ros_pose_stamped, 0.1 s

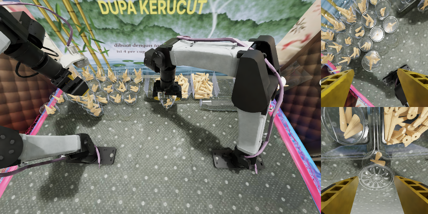R 254 -12 91, -2 -2 -100, -4 -100 2, 74. L 217 335 215, 20 -15 -97, -58 -81 1, 90. Camera -82 5 557, 52 2 -85, 3 -100 -1
right_pose: {position: {x: 0.2536, y: -0.0119, z: 0.0912}, orientation: {x: 1.000, y: -0.019, z: -0.008, w: 0.010}}
right_gripper: {position: 0.0743}
left_pose: {position: {x: 0.2170, y: 0.3351, z: 0.2147}, orientation: {x: 0.945, y: -0.303, z: 0.119, w: 0.044}}
left_gripper: {position: 0.0899}

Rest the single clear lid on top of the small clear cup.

right_pose: {position: {x: 0.2538, y: -0.0098, z: 0.0797}, orientation: {x: 1.000, y: -0.018, z: -0.005, w: 0.005}}
right_gripper: {position: 0.0697}
left_pose: {position: {x: 0.2171, y: 0.3351, z: 0.2146}, orientation: {x: 0.944, y: -0.303, z: 0.119, w: 0.044}}
left_gripper: {position: 0.0902}
